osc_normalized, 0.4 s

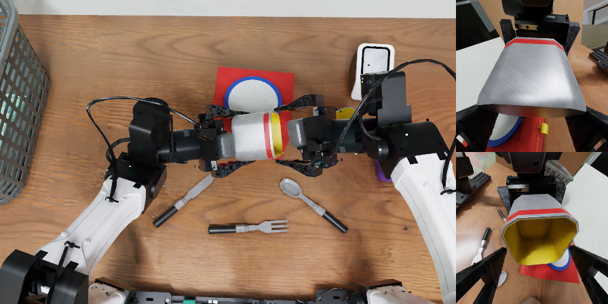R 293 -69 254, 19 86 -48, 90 4 43, 91. L 301 -2 236, 20 -96 -18, -92 -12 -38, 83. Camera 27 26 893, 35 1 -94, 0 -100 -1

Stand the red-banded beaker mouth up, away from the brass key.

[0.002, -0.039, 0.004, 0.031, -0.029, -0.051, -1.00, 0.004, 0.004, -0.004, 0.002, -0.003, 0.013, 0.07]
